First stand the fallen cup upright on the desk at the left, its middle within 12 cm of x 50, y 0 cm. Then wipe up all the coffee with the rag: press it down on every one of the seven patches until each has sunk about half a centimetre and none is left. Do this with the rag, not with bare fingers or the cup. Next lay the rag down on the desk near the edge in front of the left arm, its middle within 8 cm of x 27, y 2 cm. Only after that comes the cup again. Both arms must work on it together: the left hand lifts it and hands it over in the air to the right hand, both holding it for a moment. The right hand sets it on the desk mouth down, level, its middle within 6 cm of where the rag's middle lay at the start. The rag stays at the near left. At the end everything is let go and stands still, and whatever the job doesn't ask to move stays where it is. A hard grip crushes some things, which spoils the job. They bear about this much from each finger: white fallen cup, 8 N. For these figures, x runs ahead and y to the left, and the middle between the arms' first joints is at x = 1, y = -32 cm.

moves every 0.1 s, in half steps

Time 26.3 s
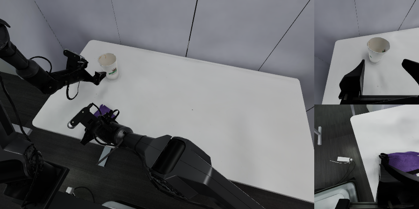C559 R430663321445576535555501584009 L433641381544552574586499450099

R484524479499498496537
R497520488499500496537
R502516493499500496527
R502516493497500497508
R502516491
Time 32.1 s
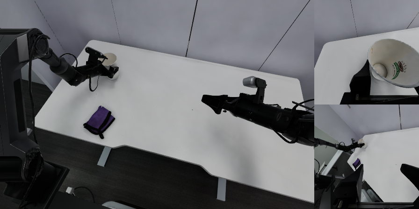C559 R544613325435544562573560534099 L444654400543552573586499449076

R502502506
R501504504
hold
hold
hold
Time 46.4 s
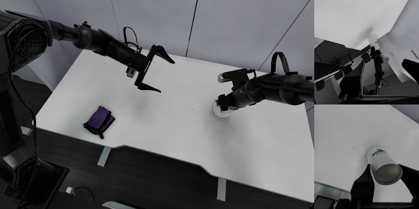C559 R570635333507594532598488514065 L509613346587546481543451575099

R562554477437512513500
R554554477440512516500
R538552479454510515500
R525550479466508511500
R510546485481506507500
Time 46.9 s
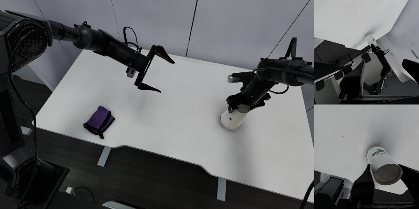C559 R580644331501600501599499510065 L509613346587546481543451575099

R503540489489504505500
R500530492494502502500
R501524496
R501518498
R499516498
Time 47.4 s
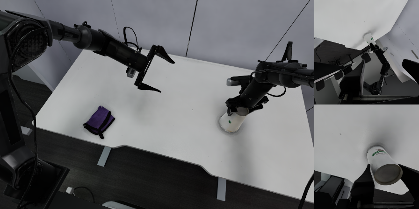C559 R580647330500600498599500510065 L509613346587546481543451575099

R499514498
R499512498
R499512498
R499512498
R499510498
R500506500
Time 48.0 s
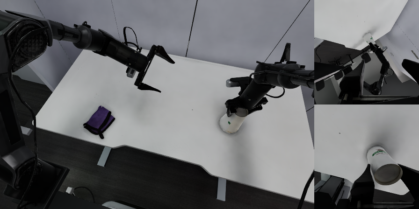C559 R580648329500600497599500510065 L509613346587546481543451575099

hold
hold
hold
R500500500500502500520
R500500500500502500520
R500500500500502500511
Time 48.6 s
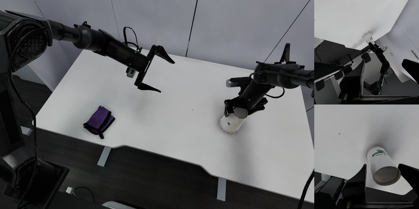C559 R580649329500600497600500509084 L509613346587546481543451575099

hold
hold
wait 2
R500480500500500500508
R500458500500500500508
R500422500498500501511
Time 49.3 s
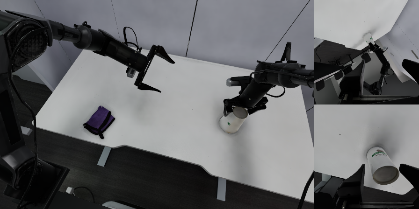C559 R580646330500600498600500509094 L509613346587546481543451575099

R500388500500500500508
R501396498
R500420494
R500456492
R500478492
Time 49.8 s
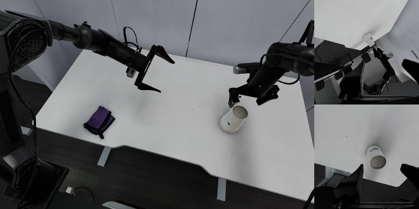C559 R580632331501600498600500509099 L509613346587546481543451575099

R498486494
R499488496
R499488496
R499488496
R499490498
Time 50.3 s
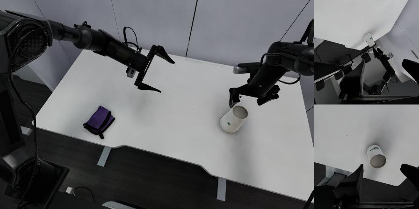C559 R580631330501600498600500509099 L509613346587546481543451575099

R499492498
R500496500
hold
hold
hold
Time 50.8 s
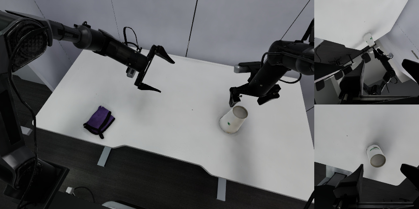C559 R580630330500600498600500508099 L509613346587546481543451575099

hold
hold
hold
hold
hold
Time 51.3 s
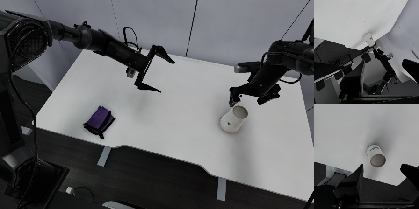C559 R580630330500600498600500508099 L509613346587546481543451575099

hold
hold
hold
hold
hold
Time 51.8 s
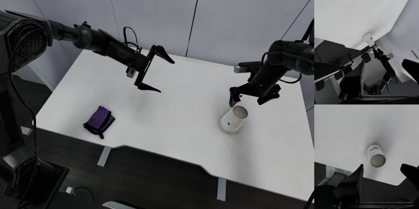C559 R580630330500600498600500508099 L509613346587546481543451575099

done
